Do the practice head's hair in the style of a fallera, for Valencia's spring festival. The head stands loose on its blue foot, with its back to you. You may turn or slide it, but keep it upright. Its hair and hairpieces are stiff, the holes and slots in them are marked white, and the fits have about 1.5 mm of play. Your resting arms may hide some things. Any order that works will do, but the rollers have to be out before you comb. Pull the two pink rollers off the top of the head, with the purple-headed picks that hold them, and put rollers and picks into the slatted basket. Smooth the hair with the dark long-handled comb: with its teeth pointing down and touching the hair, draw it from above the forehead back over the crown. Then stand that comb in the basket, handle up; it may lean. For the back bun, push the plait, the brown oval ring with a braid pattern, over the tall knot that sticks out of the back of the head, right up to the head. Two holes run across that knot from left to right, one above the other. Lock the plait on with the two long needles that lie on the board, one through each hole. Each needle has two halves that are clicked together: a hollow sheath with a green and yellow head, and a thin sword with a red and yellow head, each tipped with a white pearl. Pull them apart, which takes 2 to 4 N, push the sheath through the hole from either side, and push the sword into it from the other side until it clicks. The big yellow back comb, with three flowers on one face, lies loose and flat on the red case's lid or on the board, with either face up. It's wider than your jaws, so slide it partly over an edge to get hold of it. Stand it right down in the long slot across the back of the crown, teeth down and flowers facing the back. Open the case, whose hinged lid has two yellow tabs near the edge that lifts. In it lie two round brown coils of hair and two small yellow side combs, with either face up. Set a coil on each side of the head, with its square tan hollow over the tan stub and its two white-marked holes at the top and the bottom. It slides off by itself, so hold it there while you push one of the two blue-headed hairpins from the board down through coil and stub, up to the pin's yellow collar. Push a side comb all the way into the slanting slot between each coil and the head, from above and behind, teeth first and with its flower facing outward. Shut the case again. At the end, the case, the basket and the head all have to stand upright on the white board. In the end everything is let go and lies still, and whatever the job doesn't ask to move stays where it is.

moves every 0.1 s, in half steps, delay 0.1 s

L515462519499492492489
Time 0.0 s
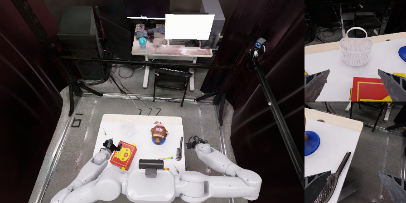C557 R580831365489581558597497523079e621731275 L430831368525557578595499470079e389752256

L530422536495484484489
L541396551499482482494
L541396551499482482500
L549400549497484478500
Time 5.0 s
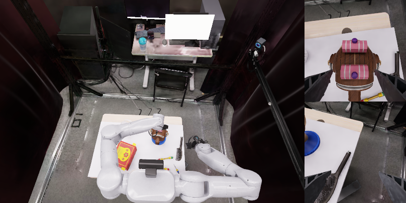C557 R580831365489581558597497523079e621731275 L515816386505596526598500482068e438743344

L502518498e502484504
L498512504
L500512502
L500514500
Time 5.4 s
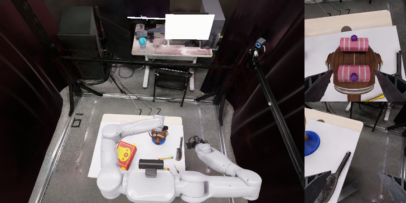C557 R580831365489581558597497523079e621731275 L515819386505596526598500482068e439743344

L502514498
L502514498e502494502
L500514500e502492502
L498508502
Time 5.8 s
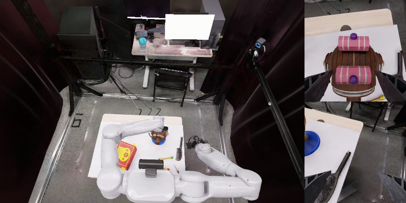C557 R580831365489581558597497523079e621731275 L515822386505597525598500482068e439743344

L500504502500500498460
L502502500500500498460
L500500500500500500460
L500500500500500500460
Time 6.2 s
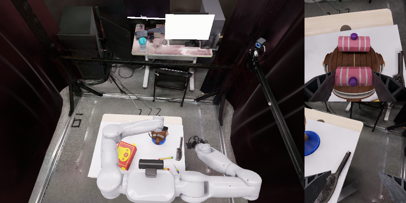C557 R580831365489581558597497523079e621731275 L515823386506597526598499482051e439742344

L500502500500500500460
L500502500500500500460
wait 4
L500488500
L500476500
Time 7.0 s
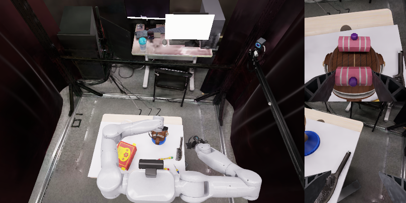C557 R580831365489581558597497523079e621731275 L515823386505597525598499482051e439742344

L502460500
L500452502
L480462507504514500490
L457476513506528504490
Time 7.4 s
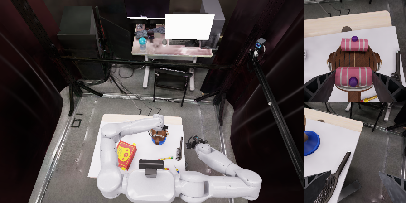C557 R580831365489581558597497523079e621731275 L514816386506597526598500480051e437739344

L441494516506534506490e445476490
L439504516508536507490
L433510514508536507490
L435512512506538506490
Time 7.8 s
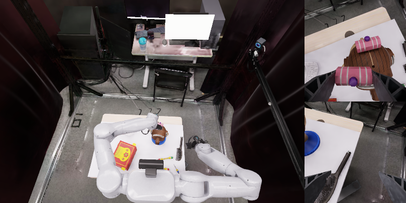C557 R580831365489581558597497523079e621731275 L504815389509595529590505456051e427736342

L433512512506536506490
L435512512506536506490
L437512510506536506490e457472481
L437514508504536506490e465460484
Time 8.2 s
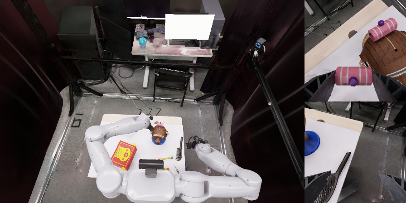C557 R580831365489581558597497523079e621731275 L491818392513594530573511432051e417734338

L437510514505536508490
L437510516505534508490
L441510516505534508490
L443510518505536510490e492454495
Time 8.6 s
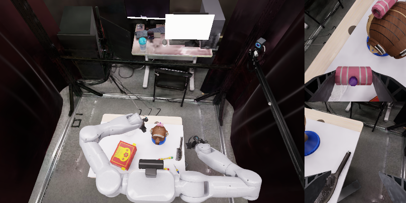C557 R580831365489581558597497523079e621731275 L480821394517594529551517415051e411727335

L445512516505536510490e498456498
L445510518507536511490
L449512517505536510490
L449512517505534510490
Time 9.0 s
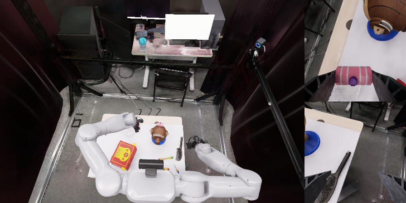C557 R580831365489581558597497523079e621731275 L470824397519594528524523406051e410721334

L451512519505534510490
L455514517505536510490
L455514517505536510490
L455514515503536510490
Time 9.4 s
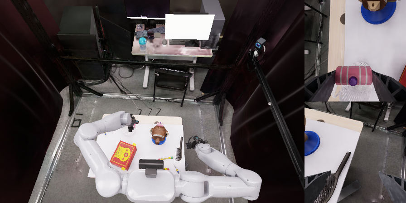C557 R580831365489581558597497523079e621731275 L460827401521594526492528404051e411718334

L455512517505536512490
L457512517505536512490
L463512514505536510490e500510500
L467512514505534510490e500512502
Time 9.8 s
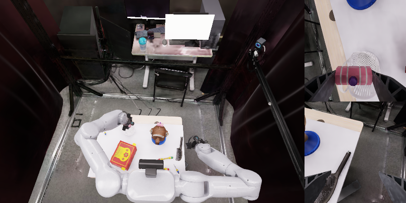C557 R580831365489581558597497523079e621731275 L452830404520595524467530411051e412718335

L477512509503534510490
L483510509503534512490
L487510509505536512490
L489510509505536512490
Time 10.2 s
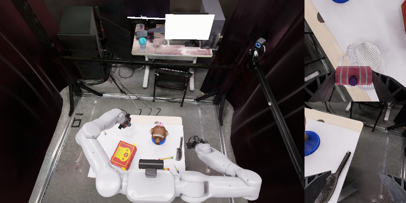C557 R580831365489581558597497523079e621731275 L448832406518596522439529426051e414719336

L490510505505534514490
L491508507505536512490
L493506508503536512490
L491506509505534512490
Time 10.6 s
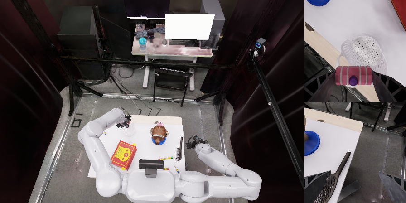C557 R580831365489581558597497523079e621731275 L446834407515597521421525444051e417719338

L496506506505536512490e506506504
L494508506505536512490e504508502
L499506508505536510490
L498508506505536512490
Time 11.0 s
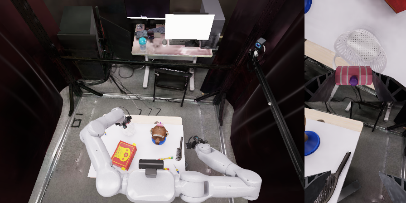C557 R580831365489581558597497523079e621731275 L444835409512597522407518468051e419720339

L498508506505536512490
L498506506505536512490
L496508506505534514490
L496508506503534514490
